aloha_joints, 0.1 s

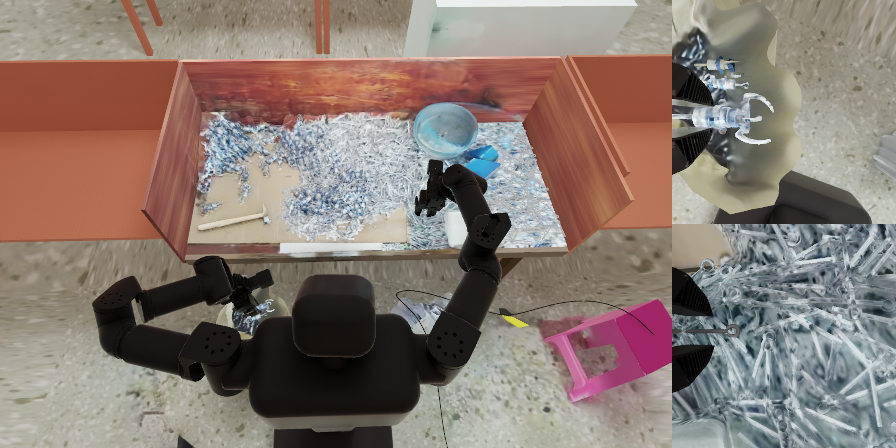R joints -86 -36 90 -41 -127 67 -36, 589 -350 28, 19 -3 -98, -17 -99 -1, 24. L joints -72 74 -104 -128 47 57 -18, 276 268 -91, -1 -19 -98, -93 -35 8, 18. Camera -160 10 1251, 50 -2 -87, -3 -100 1
[-1.263, 1.298, -1.810, -2.241, 0.813, 0.989, -0.313, 0.19, -1.508, -0.625, 1.565, -0.708, -2.217, 1.165, -0.634, 0.25]

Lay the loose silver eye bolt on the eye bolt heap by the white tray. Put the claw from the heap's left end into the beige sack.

[-1.205, 1.299, -1.848, -2.178, 0.775, 0.911, -0.290, 0.00, -1.539, -0.667, 1.542, -0.764, -2.298, 1.191, -0.736, 0.25]
